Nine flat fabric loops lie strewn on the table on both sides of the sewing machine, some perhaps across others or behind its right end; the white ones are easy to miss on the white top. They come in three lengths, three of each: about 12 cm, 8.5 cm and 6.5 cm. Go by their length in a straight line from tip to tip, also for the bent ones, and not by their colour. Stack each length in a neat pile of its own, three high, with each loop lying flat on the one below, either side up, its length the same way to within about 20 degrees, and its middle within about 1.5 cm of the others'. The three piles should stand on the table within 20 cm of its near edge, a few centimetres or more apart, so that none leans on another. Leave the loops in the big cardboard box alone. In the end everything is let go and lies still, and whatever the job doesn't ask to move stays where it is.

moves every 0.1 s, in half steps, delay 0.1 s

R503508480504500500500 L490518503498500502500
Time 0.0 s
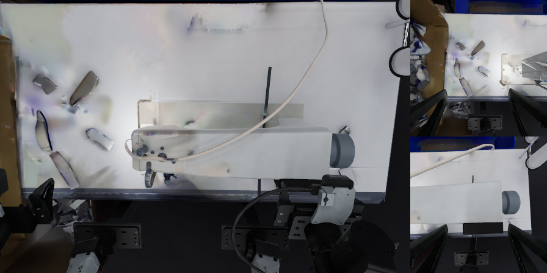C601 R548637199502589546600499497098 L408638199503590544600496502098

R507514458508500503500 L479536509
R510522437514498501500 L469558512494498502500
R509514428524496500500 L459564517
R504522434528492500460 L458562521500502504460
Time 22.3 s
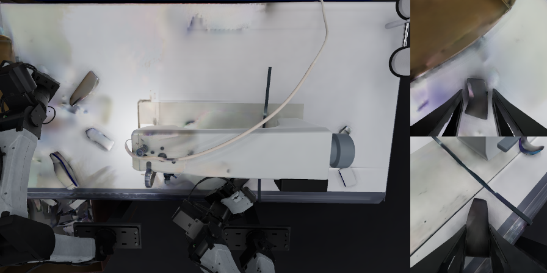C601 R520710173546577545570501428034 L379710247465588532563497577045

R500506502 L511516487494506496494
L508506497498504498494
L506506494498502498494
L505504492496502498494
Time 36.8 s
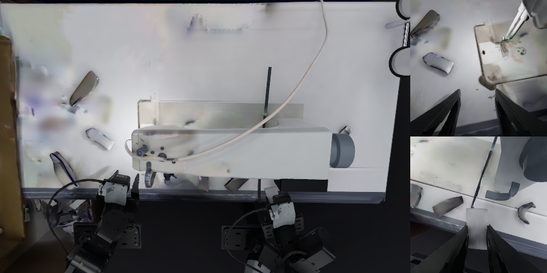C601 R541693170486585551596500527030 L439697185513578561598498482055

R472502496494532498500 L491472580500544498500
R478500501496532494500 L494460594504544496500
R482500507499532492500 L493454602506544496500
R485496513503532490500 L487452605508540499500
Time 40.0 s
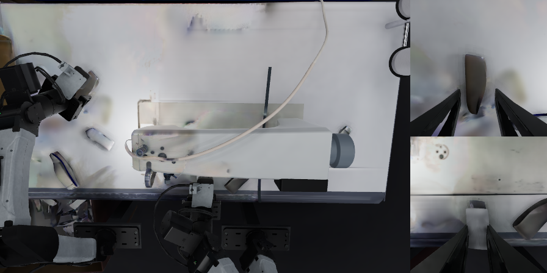C601 R494706172501592540600500499030 L409705241520597516578495437055

R501486522516502499500 L493500512
R499486518512502499500 L497498508
R499488512508500501500 L500498506
R498490506
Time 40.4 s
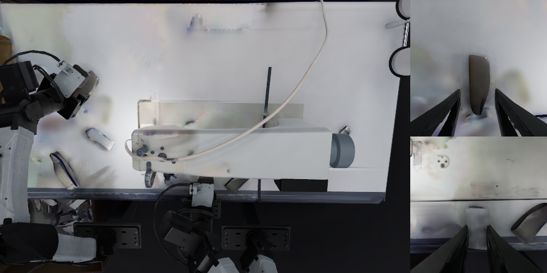C601 R495706174502589545600499498030 L408706243519597517577495437055

R498492504
R498494502
R496496500
R498498500
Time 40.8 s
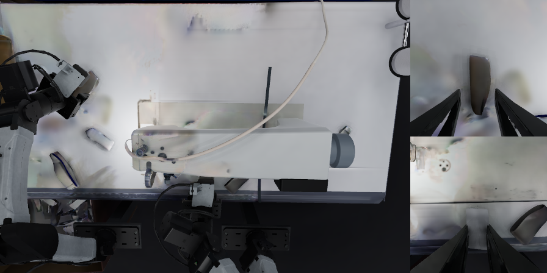C601 R495705175502589546600499497030 L408705243519597517577496436055

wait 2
R498504500 L502510496
R498510500 L502518494
R496514500 L503526490500502500500
R498516498 L503532486
R502520496 L503534482
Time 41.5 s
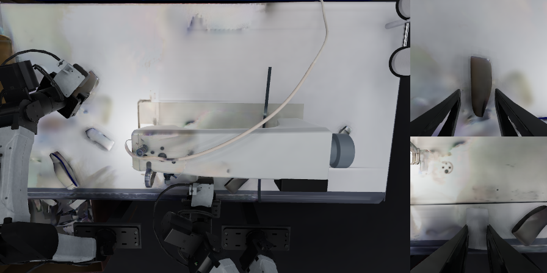C601 R494704176500588547600501497030 L408706243519596518577497436055

R505526492 L503532486
R507528492496500494500 L501532488
R509528493496500494500 L501530490
R507524492496500494500 L503526488496502498495
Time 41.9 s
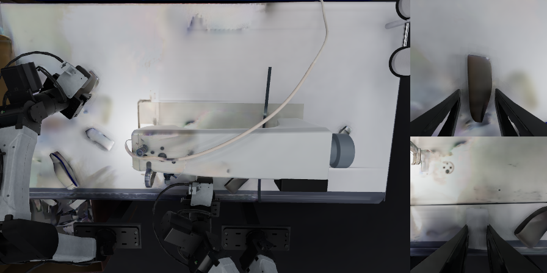C601 R493706176500588548600502498030 L408709243519596518577497436055

R509520493 L503522488496502498495
R509518493 L503518486496502498494
R508518495 L503514486496500498494
R508518495 L503512486496500498494
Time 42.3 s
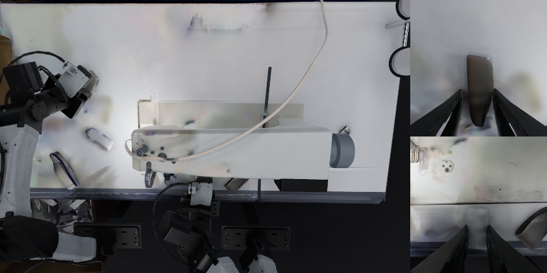C601 R493706176500588547600501498030 L408711243519597518576497435048

R508514495 L503512486496500498494
R504508496 L503510488496500498494
L503508492498500498494
L502504496500500498494
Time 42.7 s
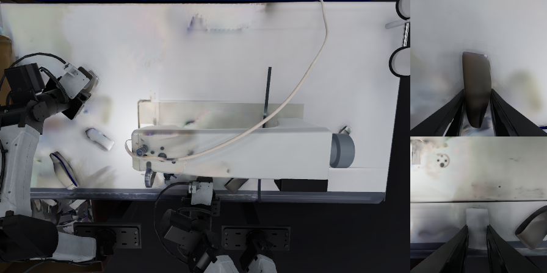C601 R494708175502589546600499498030 L407712242519597517576496435039

L504504496498500498494
L504504494498500498494
L506504494498502498494
L506502494498502498494
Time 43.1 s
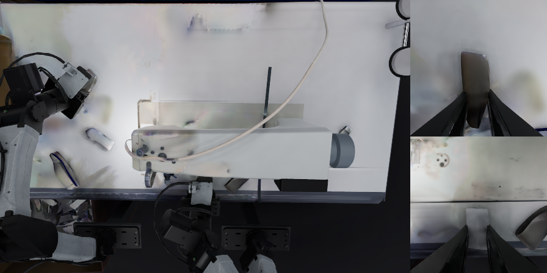C601 R494708175502589546600499498030 L407712242519597518576497436032

L506502494498502498495
L506502494498500498495
L506502494498500498507
L506502494
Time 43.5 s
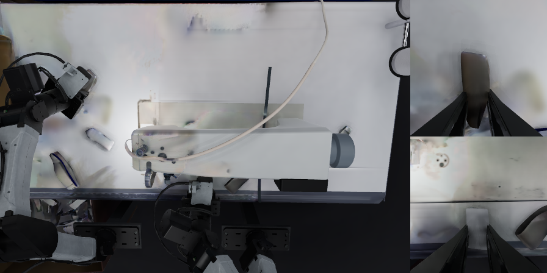C601 R494708175502589546600499498030 L407712242519597518576497435032

L506502494
L506502494
L506502494
L506502494
L506502494
L506502494
R502500500500500500526 L506488494
R502500500500500500526 L506472494
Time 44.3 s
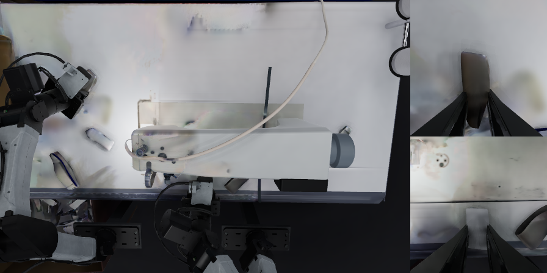C601 R494708175502589546600499498035 L407712242519597518576497435032

R500500500500500500515 L506454494
L506434494
R500476500 L500426476498490500500
R500452500 L492420467504480500500
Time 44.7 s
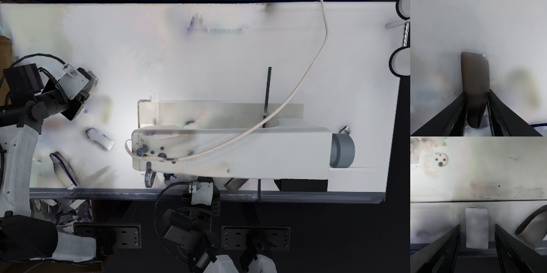C601 R494708175502589546600499498055 L407711241520597515576494435032

R512434501504500502500 L485420457506470502500
R522418503506500504500 L477422450508462503500
R550434499510500503509 L471432454508458505500
R574452497510498497509 L469442454508456505500
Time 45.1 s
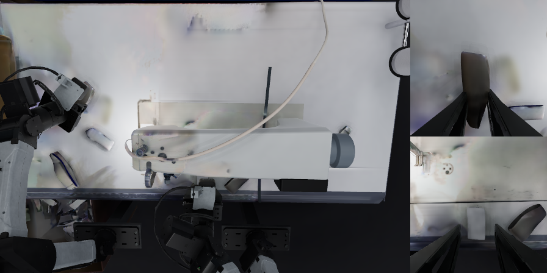C601 R496701175499588548600502497057 L407706232520597514582491444032

R593472494511496493505 L467446458510454507500
R603488489509494489500 L464446462511454509500
R601494489507494488500 L462444463513454511500
R597494490507492488500 L462446465513454511500
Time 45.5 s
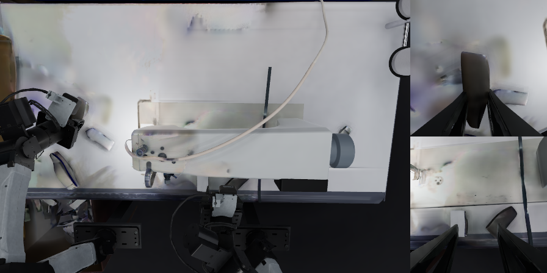C601 R509696174499584555600505495063 L405703221518597515591489460032

R591496490507488490500 L462448463513454511500
R585500486505484490500 L460452463511454511500
R569504483503480492500 L460454461511454511500
R555506484500476494500 L461456459511454511500
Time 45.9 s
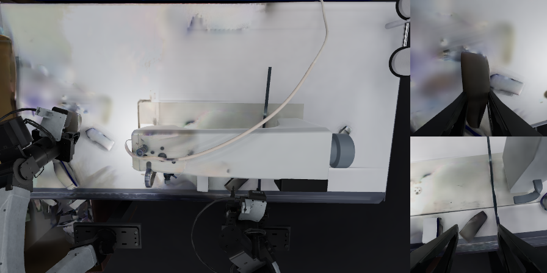C601 R526694175505578562599503489063 L402701212514597518597490478032

R539508485498472496500 L461456457511454511500
R527504490498470498500 L461458457511454511500
R516502495502466500500 L461458457511454513500
R510500501504466502500 L461462455509454513500
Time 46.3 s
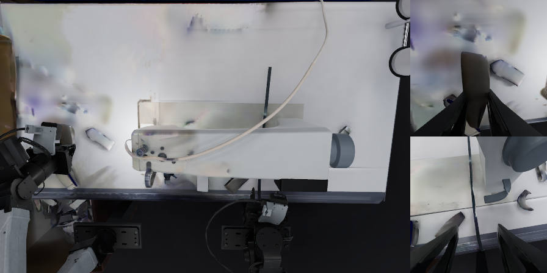C601 R539695173510578562599499485063 L399699203510597521600491497032

R512496505508466503500 L461464453509454513500
R511492511512464503500 L461466451507452511500
R519492513514466503500 L461468447505452510500
R527490520518466503500 L462470445505454510500
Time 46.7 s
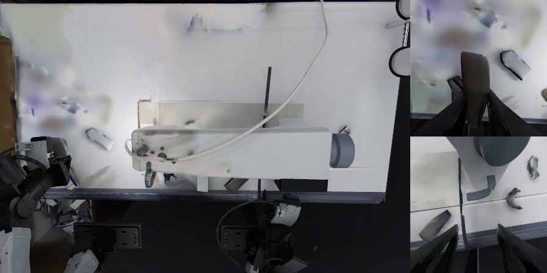C601 R547696171510580560599499485063 L396697195504597523598492517032

R538486529526464502500 L464474441503454510500
R550482537530464498500 L466478438501454510500
R561476544537466492500 L471490448501462510500
R571468549541468487500 L475502456501468510500
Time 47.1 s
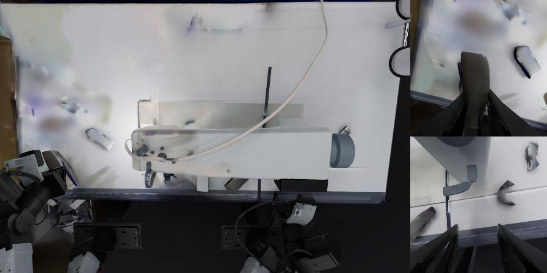C601 R556701169503581558599506487063 L392697186498597524593493535032

R582462558543472481500 L480514475501478510500
R588458562543476479500 L479518491503484510500
R572454559540480477500 L476504506509488513500
R558458562538486478500 L471492514511490515500
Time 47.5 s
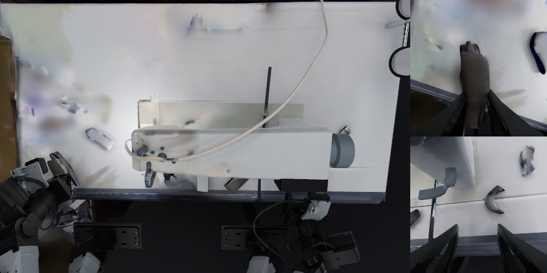C601 R565704172497577564599510493063 L393702180499598520590493542032

R548460565535490480500 L473484516509490515500
R542468565531494486500 L475480514507490513500
R532470558529496490500 L475480510507492513500
R523474548527496492500 L477480511505492512500
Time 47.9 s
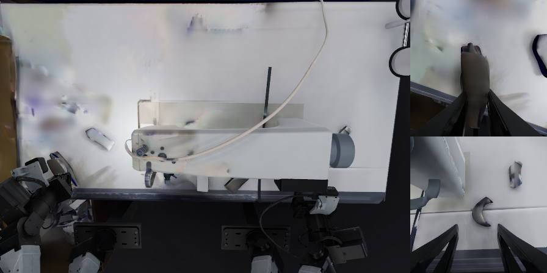C601 R571705177501573569600504495063 L392703180497598522590493544032

R515480539522496495500 L479482511505494510500
R504490530520496497500 L483482509505494508500
R496494528518494501500 L487482511506496506500
R496496526518494501500 L491484509506498504500
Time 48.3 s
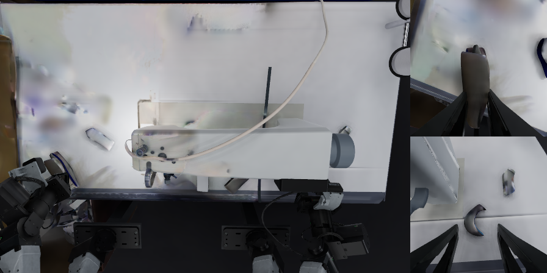C601 R574705180504570571600501494063 L390702180494597521589496546032

R498494526518494499500 L493488510506500504500
R496490524516494499500 L498492506
R495484522516494499500 L500496504
R497480520516494499500
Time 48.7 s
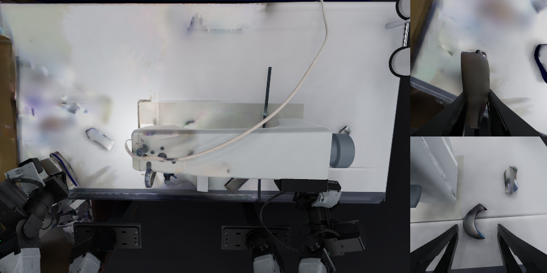C601 R574708181504569572600501494063 L389701181491597524588497547032

R495482518514494501500
R493482516514492503500
R493482516514492503500
R493484516512494503500
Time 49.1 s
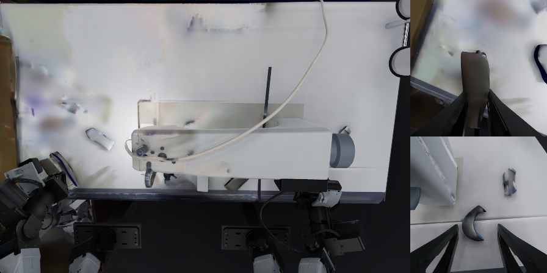C601 R574707182504568573600500494063 L389701181491597524588497547032

R497484514510494501500
R497488510508496501500
R500492506
R502494504
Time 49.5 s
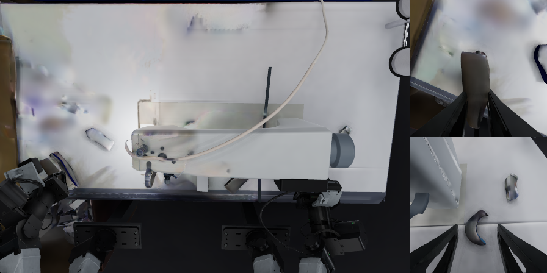C601 R574706183502565576600502496063 L389701181491597524588497547032

hold
hold
R504500500
R504500500
R504500500
R504498500
R504498500
R504498500
R504498500
R504498500
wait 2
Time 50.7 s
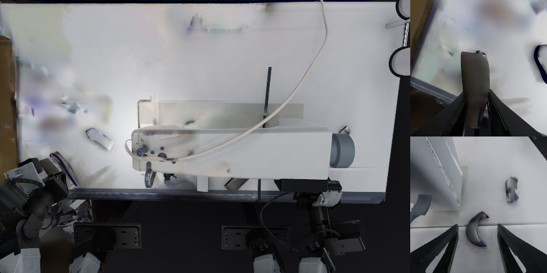C601 R574705184501564577600502497063 L389701181491597524588497547032

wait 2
R500512498 L500506500
R498520498 L502510502498502498500
R496528498498502500500 L502512502
R494530498 L504516500498504498500
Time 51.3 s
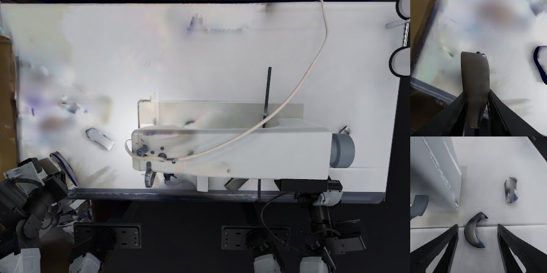C601 R574706184502564577600501497063 L389700182491596525588497547032

R488532495 L506518498
R486534493 L506520496
R484534493 L509524493496504498500
R487532491 L509528491494504496500
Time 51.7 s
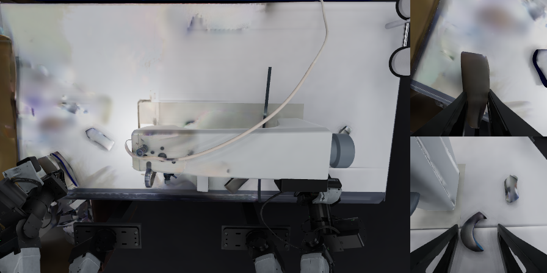C601 R575708185502563577600500497063 L388700183490596527588497547032

R487526491498504502495 L511528487492504495500
R487520491498504502495 L513530485490504495500
R487518491496502504494 L513528483490504495500
R485516491496502504494 L513528483492504495500
